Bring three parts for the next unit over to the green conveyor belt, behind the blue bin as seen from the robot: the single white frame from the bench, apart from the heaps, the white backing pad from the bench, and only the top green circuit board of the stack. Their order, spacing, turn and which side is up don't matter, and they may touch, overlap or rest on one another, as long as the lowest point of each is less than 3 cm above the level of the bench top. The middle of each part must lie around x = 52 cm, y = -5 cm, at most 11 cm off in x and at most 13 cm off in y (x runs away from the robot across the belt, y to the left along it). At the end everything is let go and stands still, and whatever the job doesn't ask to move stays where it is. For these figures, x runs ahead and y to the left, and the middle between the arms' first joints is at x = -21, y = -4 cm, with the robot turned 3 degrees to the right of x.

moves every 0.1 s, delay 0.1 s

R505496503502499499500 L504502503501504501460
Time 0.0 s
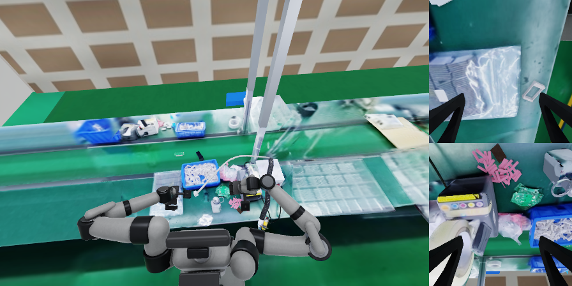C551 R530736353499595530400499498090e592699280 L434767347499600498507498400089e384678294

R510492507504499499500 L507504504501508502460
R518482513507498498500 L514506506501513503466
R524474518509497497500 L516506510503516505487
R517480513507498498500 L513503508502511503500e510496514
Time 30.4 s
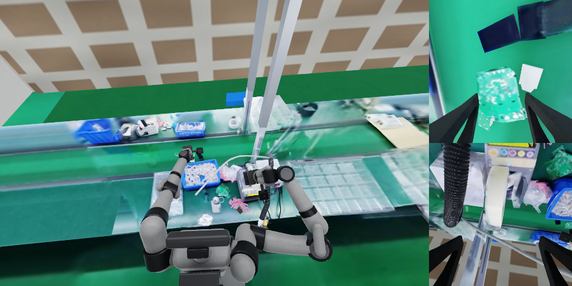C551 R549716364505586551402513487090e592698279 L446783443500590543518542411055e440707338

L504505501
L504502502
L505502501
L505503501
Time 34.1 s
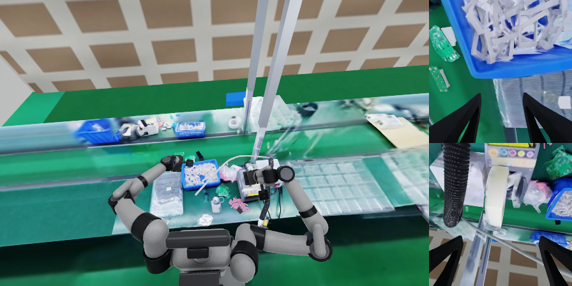C551 R549716364505586551402513487090e592698279 L435765401503598518492518402050e397686316

L488502477
L489501479499503501500
L491503471498505501500
L489505463497505501500
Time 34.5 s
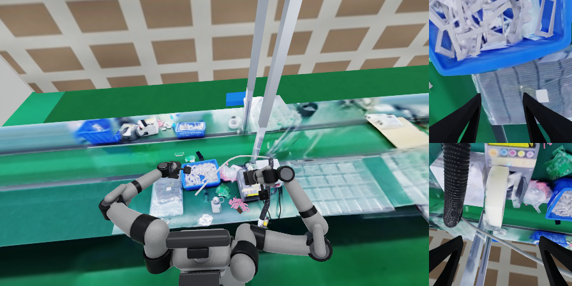C551 R549716364505586551402513487090e592698279 L432767390503599515486515402050e392682310

L489503477
L490502478499503500500
L492503472499505500500
L488506464497505501500
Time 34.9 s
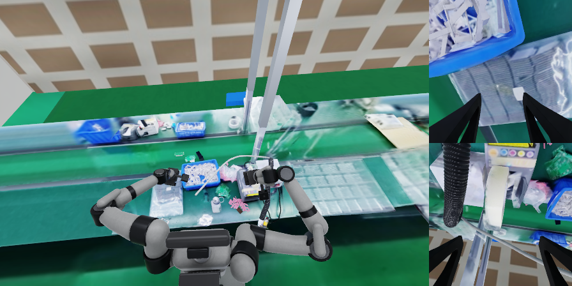C551 R549716364505586551402513487090e592698279 L429769379503599512481513403050e389678304

L490504477498503501500
L490503479499503501500
L492504473499505501500
L488507464498506501500
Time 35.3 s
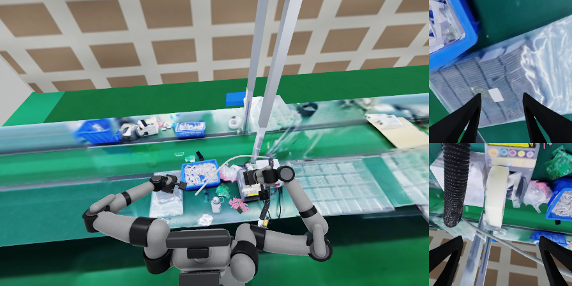C551 R549716364505586551402513487090e592698279 L427771367503600509476509403050e386675297

L490504478499503501500
L490504479499503501500
L491505473499505501500
L490508463497505501500
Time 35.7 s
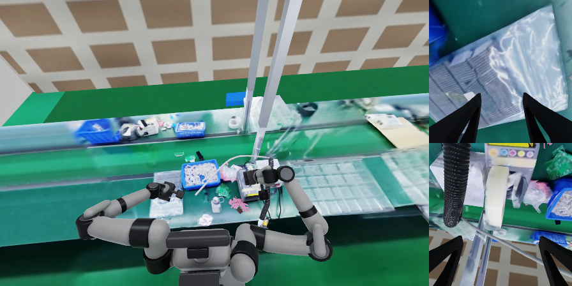C551 R549716364505586551402513487090e592698279 L424774358502600507471507405050e385673292

L491504477498502501500
L493503479499503500500
L492505473499505500500
L489508463498505501500
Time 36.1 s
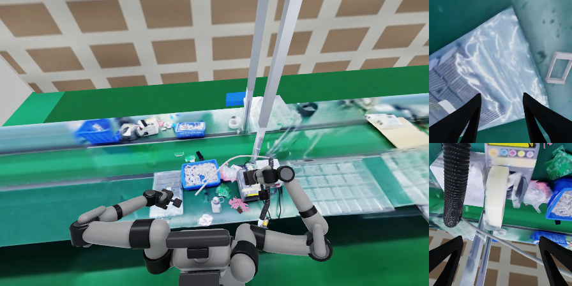C551 R549716364505586551402513487090e592698279 L421777345502600503465504406050e384670285

L491504477
L494503482499502500500
L495504483500503500500
L494506479499503501500
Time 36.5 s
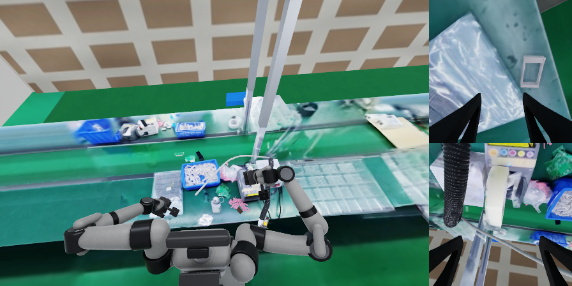C551 R549716364505586551402513487090e592698279 L419779337501600502462502408050e384668280

L496505482
L497502488500502500500
L498501491
L498503493
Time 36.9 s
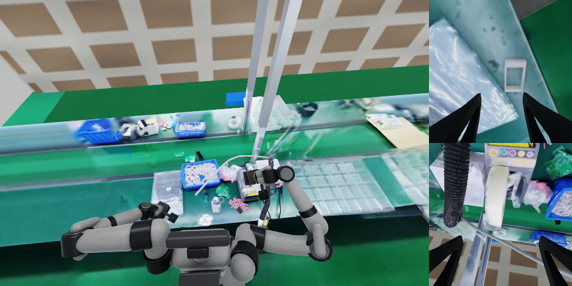C551 R549716364505586551402513487090e592698279 L417781330500600501460501408050e384667277

L499504494499501500500
L499504493
L499503494
L499504494
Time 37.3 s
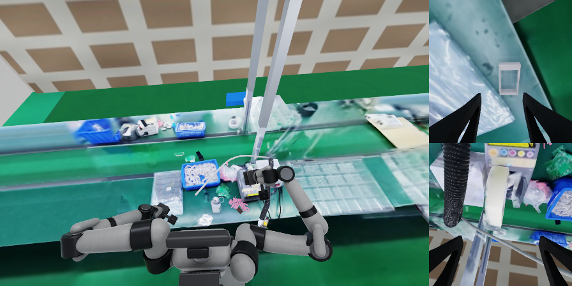C551 R549716364505586551402513487090e592698279 L418782329500600500459500409050e384667277

L498504494500501500500
L498503495
L498502496
L499501497
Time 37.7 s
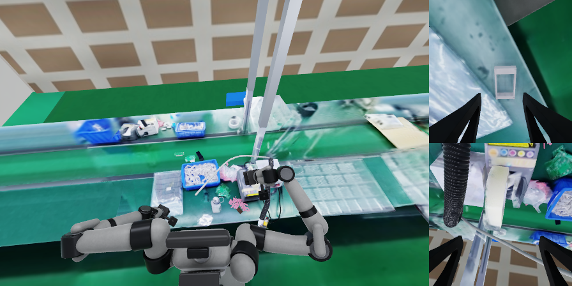C551 R549716364505586551402513487090e592698279 L418783327500600501458501409050e384667277

L498501498
L498500499
hold
hold
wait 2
